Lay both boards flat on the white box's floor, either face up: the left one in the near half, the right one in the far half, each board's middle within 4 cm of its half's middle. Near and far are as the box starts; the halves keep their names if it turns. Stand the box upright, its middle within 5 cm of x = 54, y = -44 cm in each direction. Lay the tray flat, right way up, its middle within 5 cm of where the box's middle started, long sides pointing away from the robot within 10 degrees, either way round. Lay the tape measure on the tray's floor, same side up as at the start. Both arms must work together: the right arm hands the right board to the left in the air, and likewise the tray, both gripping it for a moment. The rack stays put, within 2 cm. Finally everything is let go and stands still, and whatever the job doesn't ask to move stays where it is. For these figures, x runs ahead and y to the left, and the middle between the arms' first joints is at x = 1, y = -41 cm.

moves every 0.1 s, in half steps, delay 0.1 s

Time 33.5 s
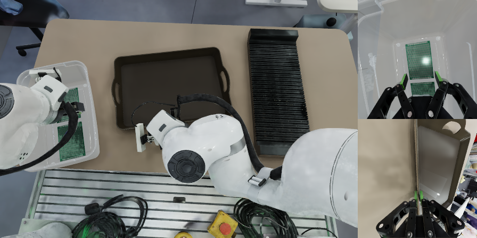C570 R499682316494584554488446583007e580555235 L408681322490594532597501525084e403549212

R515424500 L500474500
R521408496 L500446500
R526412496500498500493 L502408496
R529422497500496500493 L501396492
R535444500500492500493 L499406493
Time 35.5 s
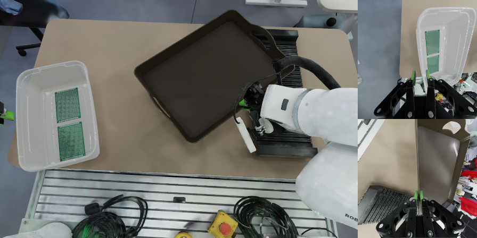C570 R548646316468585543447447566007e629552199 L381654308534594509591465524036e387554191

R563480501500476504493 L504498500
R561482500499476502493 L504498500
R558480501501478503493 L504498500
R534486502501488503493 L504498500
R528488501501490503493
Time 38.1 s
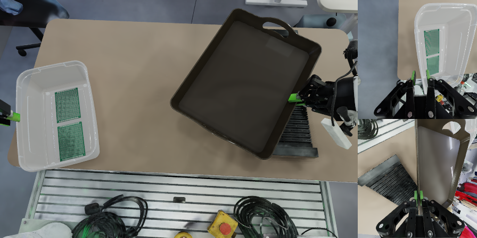C570 R576639316454584529428446543007e656570191 L383659308534594509591465524036e386554193

L512538507
L511538505
L505524504500500500464
L501508503500500500464
L497496501500500500468
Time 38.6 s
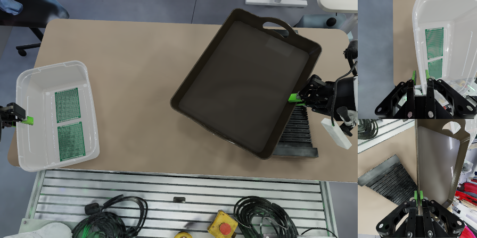C570 R576639316454584529428446543007e657570191 L386667309534594510591465524028e386552198

L498498499498500499478
L498500499498500499486
L498500499498500499493
L500500500500500500493
L500500500500500500493
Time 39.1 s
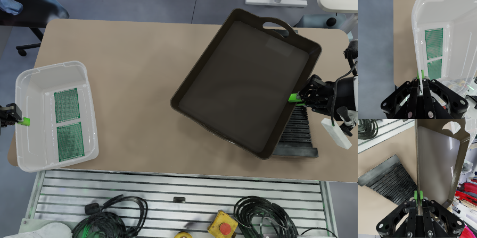C570 R576639316454584529428446543007e657570191 L386667309534594509591465524007e386552198

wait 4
L514474504
L529448508
L552452516
L562482518
L564504519
L562500522
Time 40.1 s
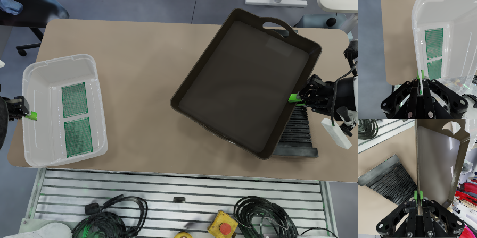C570 R576639316454584529428446543007e657570191 L397660312534594509591465523007e386553196

L563496520
L560498521
L562498522
L562496522
L563496520
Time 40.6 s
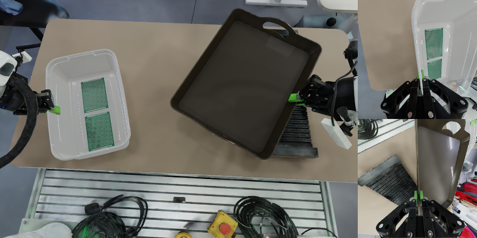C570 R576639316454584529428446543007e657570191 L413660316534594509591465524007e387551201

L562498522
L564498523
L562498522
L562498522
L562496522
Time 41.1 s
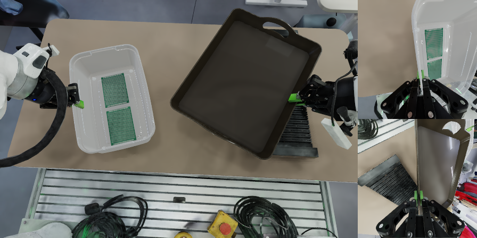C570 R576639316454584529428446543007e657570191 L429660321534594509591465523007e389550209

L563496520
L563498520
L564498523
L562498522
L562498522
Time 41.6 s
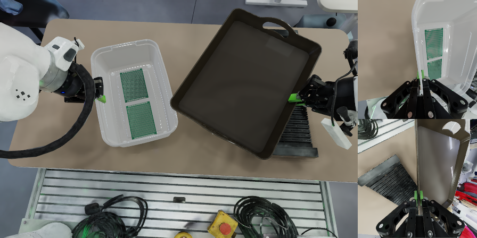C570 R576639316454584529428446543007e657570191 L446660326534594509591465523007e394549217

L563498520
L565496521
L563498520
L564496523
L563496520
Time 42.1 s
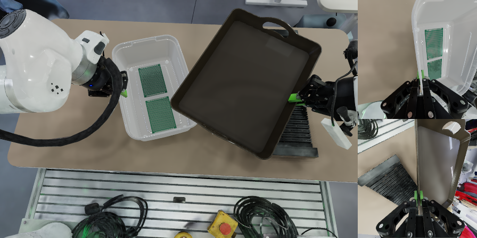C570 R576639316454584529428446543007e657570191 L462660331534594509591465524007e400549226

L564498523
L564498523
L563496520
L563498520
L562498522
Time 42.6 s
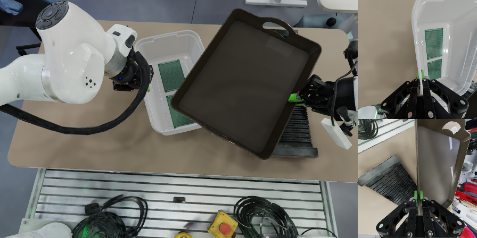C570 R576639316454584529428446543007e657570191 L479660336534594509591465524007e406551235

L563498520
L553518518
L543536516
L528532512
L513514505
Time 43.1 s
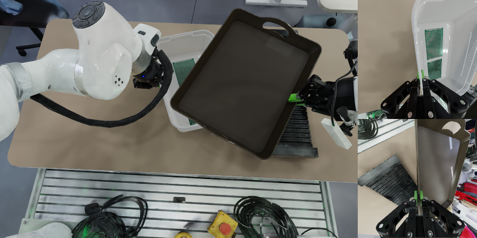C570 R576639316454584529428446543007e657570191 L492666340533594509591465524007e413554243

L498500499
L498504499
hold
hold
L501504498500500500529
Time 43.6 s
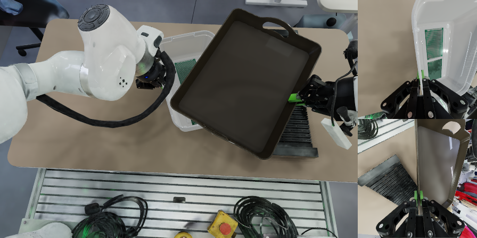C570 R576639316454584529428446543007e657570191 L492667340534594509591465524007e414555244

L501504498500500500529
L500502500500500500528
L501498503500500500519
L500498500500500500510
hold
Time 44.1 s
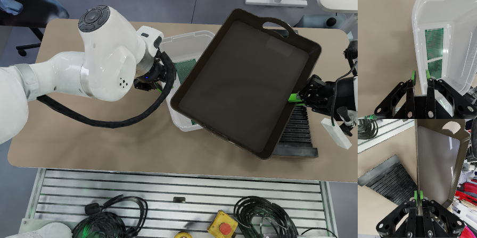C570 R576639316454584529428446543007e657570191 L492667340534594509591465524036e414555244

hold
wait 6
L492476499
L483454495
L475422493498502499500
L473408493498506499500
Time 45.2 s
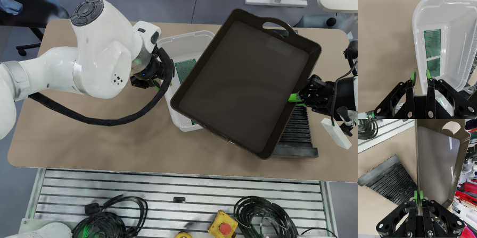C570 R576639316454584529428446543007e657570191 L491660340534594510591465524036e412553242

L495420507497518497500
L519436517497528492500
L538456529496532490492
L541460531496534490492
L542458529496534490495
